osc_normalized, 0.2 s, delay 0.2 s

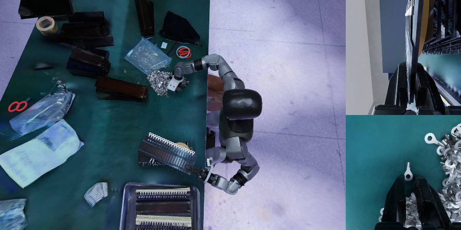R 286 -226 12, 13 36 -92, 92 -38 -2, 10. L 188 218 153, 94 -35 0, -1 -1 -100, 6. Camera 243 301 1208, 3 -30 -95, -100 -10 -1

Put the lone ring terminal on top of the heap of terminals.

[0.015, -0.016, 0.077, 0.000, -0.010, -0.040, 1.00, 0.001, 0.122, 0.073, -0.019, -0.061, 0.073, 1.00]
